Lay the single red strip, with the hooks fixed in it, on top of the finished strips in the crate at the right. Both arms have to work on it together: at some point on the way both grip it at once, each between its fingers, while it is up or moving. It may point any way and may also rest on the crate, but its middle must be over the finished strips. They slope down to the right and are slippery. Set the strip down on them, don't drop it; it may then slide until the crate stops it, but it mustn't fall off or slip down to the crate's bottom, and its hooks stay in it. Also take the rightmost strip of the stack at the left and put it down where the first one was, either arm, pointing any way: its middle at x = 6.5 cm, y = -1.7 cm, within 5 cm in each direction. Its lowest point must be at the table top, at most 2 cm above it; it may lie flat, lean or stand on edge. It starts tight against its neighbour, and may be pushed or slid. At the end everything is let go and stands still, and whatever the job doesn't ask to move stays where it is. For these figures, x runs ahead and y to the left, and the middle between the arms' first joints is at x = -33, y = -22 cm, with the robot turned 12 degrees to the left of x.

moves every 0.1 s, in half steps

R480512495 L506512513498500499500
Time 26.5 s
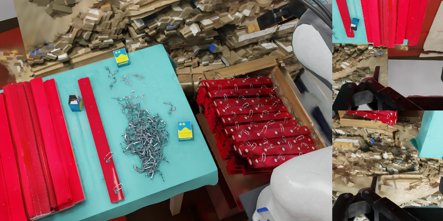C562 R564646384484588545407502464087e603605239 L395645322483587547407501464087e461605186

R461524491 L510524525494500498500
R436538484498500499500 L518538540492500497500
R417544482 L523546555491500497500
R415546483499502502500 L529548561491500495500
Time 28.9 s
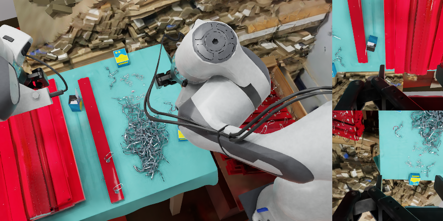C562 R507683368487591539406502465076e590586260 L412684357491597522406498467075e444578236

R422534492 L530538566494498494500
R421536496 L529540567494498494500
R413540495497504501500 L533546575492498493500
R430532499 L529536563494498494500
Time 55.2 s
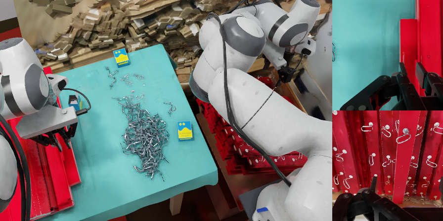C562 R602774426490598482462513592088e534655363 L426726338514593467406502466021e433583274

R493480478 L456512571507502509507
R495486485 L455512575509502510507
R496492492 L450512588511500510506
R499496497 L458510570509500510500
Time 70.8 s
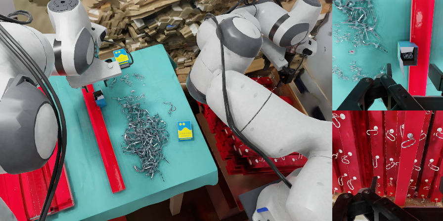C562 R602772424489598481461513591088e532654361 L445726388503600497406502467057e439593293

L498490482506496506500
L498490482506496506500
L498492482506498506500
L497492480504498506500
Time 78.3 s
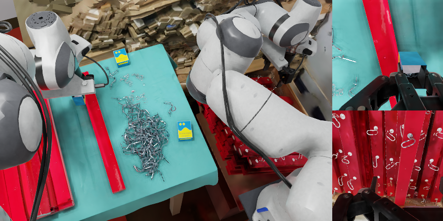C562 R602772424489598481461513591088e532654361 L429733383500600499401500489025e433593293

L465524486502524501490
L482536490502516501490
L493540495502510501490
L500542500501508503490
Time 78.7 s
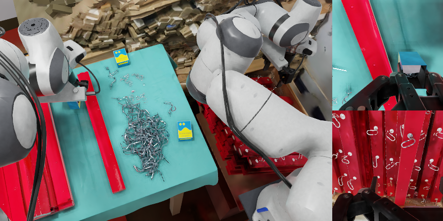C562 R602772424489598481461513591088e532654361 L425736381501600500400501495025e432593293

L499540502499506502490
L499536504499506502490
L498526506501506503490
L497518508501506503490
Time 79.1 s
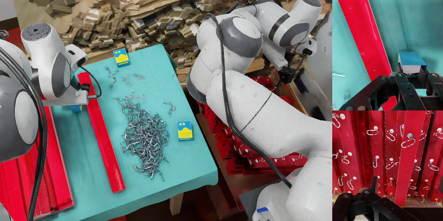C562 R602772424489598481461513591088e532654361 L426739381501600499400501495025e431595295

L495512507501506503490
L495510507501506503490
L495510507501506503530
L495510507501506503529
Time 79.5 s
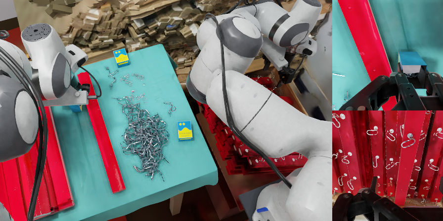C562 R602772424489598481461513591088e532654361 L426739381501600500400501495029e431595295

L496510505501504503529
L496508505499504502521
L497506503499502502511
L497504503
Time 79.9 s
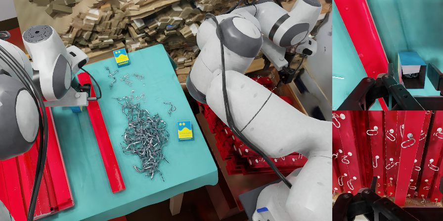C562 R602772424489598481461513591088e532654361 L426741381501600500400501497054e431596296

L496500505
L497500503
hold
hold
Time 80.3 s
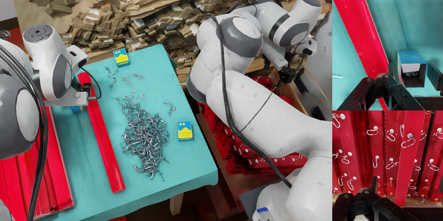C562 R602772424489598481461513591088e532654361 L426741382500600500400500497054e431596296

hold
hold
hold
L500474500500500500505
L502450501500500500505
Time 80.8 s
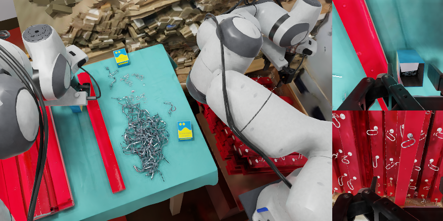C562 R602772424489598481461513591088e532654361 L425740382500600500400500497057e431595295

L500406500500500500514
L499368497497500501510
L486354516498500499520
L475356534498500499511
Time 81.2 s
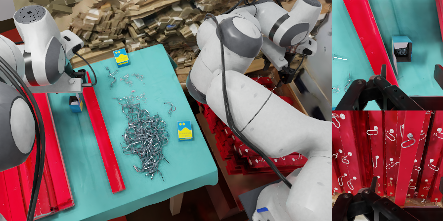C562 R602772424489598481461513591088e532654361 L423725386499600501400499497076e432591290

L471386541499500497516
L469418540497500497507
L479456522496500494506
L492480510496502494500
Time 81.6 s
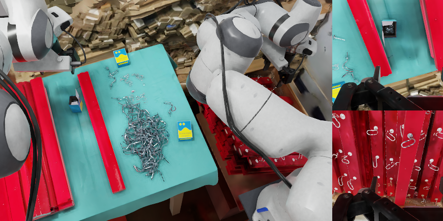C562 R602772424489598481461513591088e532654361 L418712392497600502400498497087e432590287

L502496501496502494500
L508502496496502494500
L508502496496500494500
L508500496498500495500
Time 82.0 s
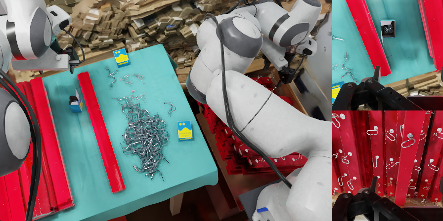C562 R602772424489598481461513591088e532654361 L418712392498600500400498497087e432590288

L507498498
L507496498
L505498498
hold
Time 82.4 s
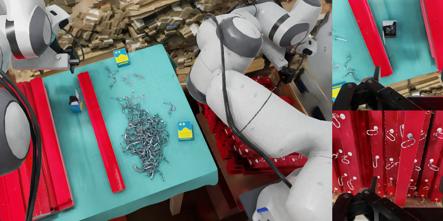C562 R602772424489598481461513591088e532654361 L419712392499600500400499497087e432590288

hold
hold
hold
hold
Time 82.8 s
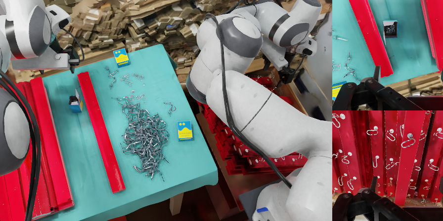C562 R602772424489598481461513591088e532654361 L419712392500600500400500497087e431590288

hold
hold
hold
hold
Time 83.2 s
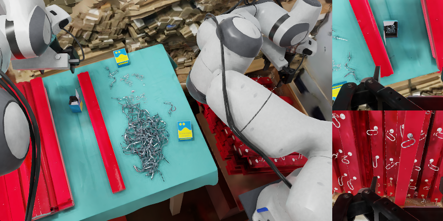C562 R602772424489598481461513591088e532654361 L419712392500600500400500497087e431590288

hold
hold
hold
hold
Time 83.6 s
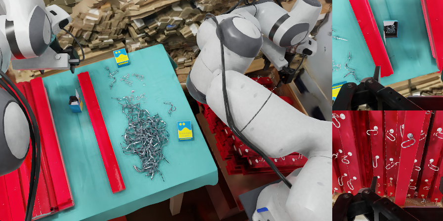C562 R602772424489598481461513591088e532654361 L419712392500600500400500497087e431590288

hold
hold
hold
hold
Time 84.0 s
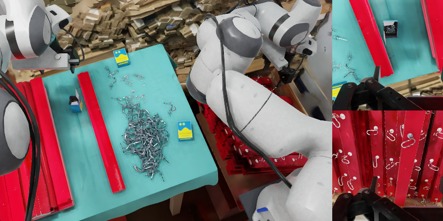C562 R602772424489598481461513591088e532654361 L419712392500600500400500497087e431590288

done
